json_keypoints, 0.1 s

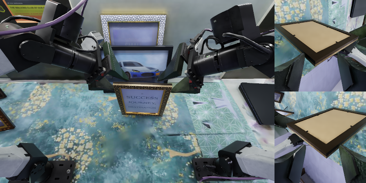R 202 -109 243, 38 66 -65, -4 -69 -72, 67. L 213 51 238, 33 -69 -65, -6 -70 71, 66. Camera -79 -3 548, 63 -2 -78, -2 -100 1
{"right": {"points": [156.4, -187.5, 321.2, 203.5, -78.6, 274.2, 200.0, -138.8, 211.5]}, "left": {"points": [173.7, 133.8, 315.9, 210.5, 21.0, 269.0, 215.4, 81.3, 207.5]}}

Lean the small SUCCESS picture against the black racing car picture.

{"right": {"points": [158.7, -182.5, 337.2, 201.9, -67.6, 302.7, 204.3, -120.8, 235.3]}, "left": {"points": [171.3, 130.3, 332.9, 204.1, 12.1, 298.7, 215.0, 65.2, 232.5]}}
